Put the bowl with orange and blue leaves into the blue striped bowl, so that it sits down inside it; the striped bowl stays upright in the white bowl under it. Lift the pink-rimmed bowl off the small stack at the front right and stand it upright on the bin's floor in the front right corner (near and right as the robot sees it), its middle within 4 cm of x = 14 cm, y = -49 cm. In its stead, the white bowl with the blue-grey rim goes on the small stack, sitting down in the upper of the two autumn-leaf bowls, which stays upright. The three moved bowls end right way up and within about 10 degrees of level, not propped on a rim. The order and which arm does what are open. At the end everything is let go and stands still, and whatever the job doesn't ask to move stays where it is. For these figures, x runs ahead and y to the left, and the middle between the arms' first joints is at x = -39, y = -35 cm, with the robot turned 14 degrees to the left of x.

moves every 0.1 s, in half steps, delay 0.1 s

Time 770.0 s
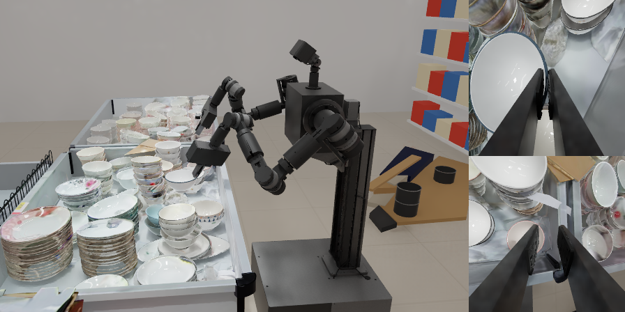C521 R454662757452586520496475597022e507644788 L460678655454584529583529548004e528651590

L496506552498524498497e487488529
L498506576500534498497e484482538
L502506595500542496497e481476548
L505500607500546498497e480468558
L510496614504546500497e481466560
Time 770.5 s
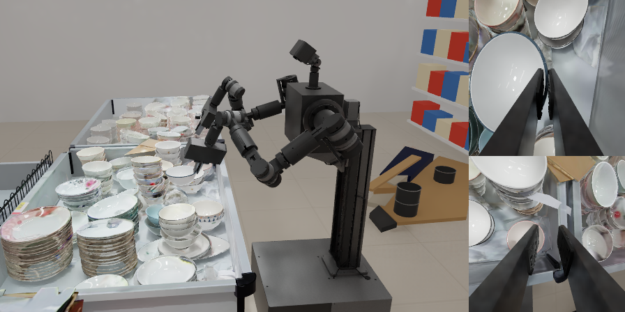C521 R454662757452586520496475597022e507644788 L460680672466585539594527521004e525647599

L514494612506546501497e485464561
L517490606506544503497e487462561
L518486596508538503497e492464555
L515488582508530503497e495470546
L513490562506522503497e498476534
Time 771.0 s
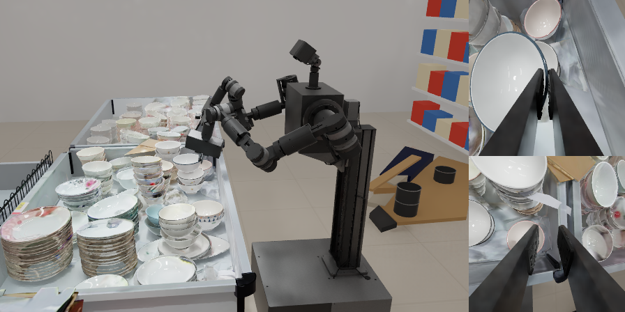C521 R454662757452586520496475597022e507644788 L463679699483583554595529485004e522638613

L508492535504514502497e500486520
L503496512e499496506
hold
hold
hold
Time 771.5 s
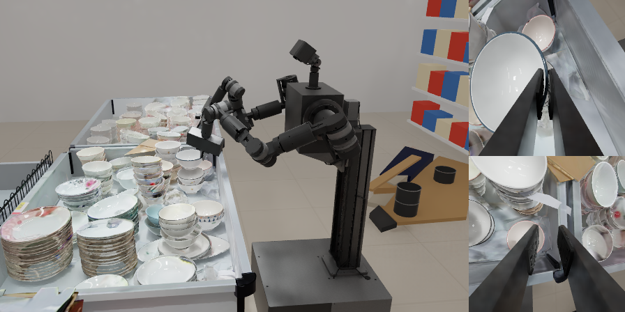C521 R454662757452586520496475597022e507644788 L464678705487581557593530478004e522636617

hold
L500526502e504516498
L498574502e511544495
L502586502500498500497e513550495
L502544500e507528495
L500510500
hold
